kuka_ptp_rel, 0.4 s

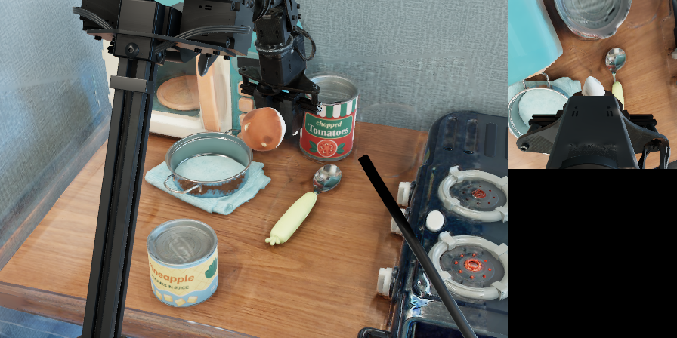R joints 4 34 -20 -6 73 21, 434 12 89, 6 -11 -99, -29 -95 9, 19. Camera -222 -189 536, 75 27 -60, 34 -94 0

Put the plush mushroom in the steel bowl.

PTP_REL {A1 4.35, A2 1.02, A3 0.40, A4 4.15, A5 -0.68, A6 7.34}
GRIP(0.0)
